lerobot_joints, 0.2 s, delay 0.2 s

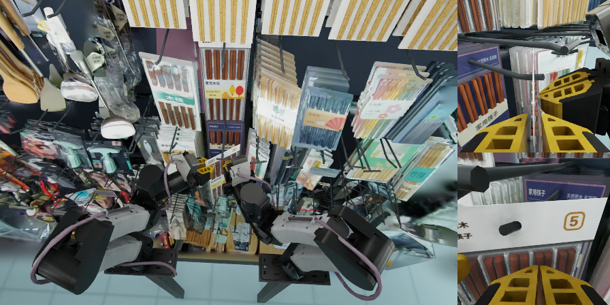R joints 52 70 11 53 28 2, 262 -22 968, 91 40 -10, 41 -91 2, 0. L joints -20 66 7 58 37 0, 245 36 984, 55 -84 -1, -84 -55 0, 9. Camera -170 -27 1713, 54 1 -84, 5 -100 2
{"right_j1.pos": 51.7, "right_j2.pos": 69.9, "right_j3.pos": 10.6, "right_j4.pos": 52.8, "right_j5.pos": 27.7, "right_j6.pos": 1.7, "right_grip.pos": 0, "left_j1.pos": -20.2, "left_j2.pos": 65.6, "left_j3.pos": 6.7, "left_j4.pos": 58.0, "left_j5.pos": 36.9, "left_j6.pos": 0.1, "left_grip.pos": 10}

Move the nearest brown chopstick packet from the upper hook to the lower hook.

{"right_j1.pos": 49.5, "right_j2.pos": 73.2, "right_j3.pos": 13.4, "right_j4.pos": 55.0, "right_j5.pos": 25.0, "right_j6.pos": 0.6, "right_grip.pos": 0, "left_j1.pos": -21.1, "left_j2.pos": 68.5, "left_j3.pos": 7.5, "left_j4.pos": 59.3, "left_j5.pos": 33.4, "left_j6.pos": 0.4, "left_grip.pos": 0}
